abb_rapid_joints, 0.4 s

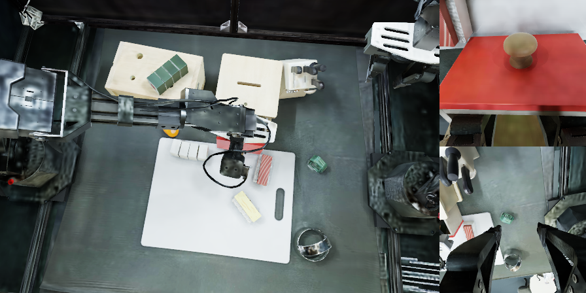R joints -46 -20 16 1 94 54, 172 -290 249, -1 -1 -100, -16 -99 1, 41. L joints 9 33 -13 15 58 98, 129 -55 46, 24 -14 -96, 14 98 -11, 29. Camera -104 -3 728, 25 2 -97, 8 -100 0
T_ROB_R: MoveAbsJ [-46.0,-19.8,16.2,0.7,93.6,54.0], vmax, fine, tool0;
T_ROB_R: g_MoveTo 41.3;
T_ROB_L: MoveAbsJ [8.5,33.0,-12.6,14.8,58.5,97.8], vmax, fine, tool0;
T_ROB_L: g_MoveTo 29.3;

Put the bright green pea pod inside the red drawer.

T_ROB_R: g_MoveTo 41.9;
T_ROB_L: MoveAbsJ [8.4,32.3,-12.7,15.2,58.8,97.6], vmax, fine, tool0;
T_ROB_L: g_MoveTo 44.3;
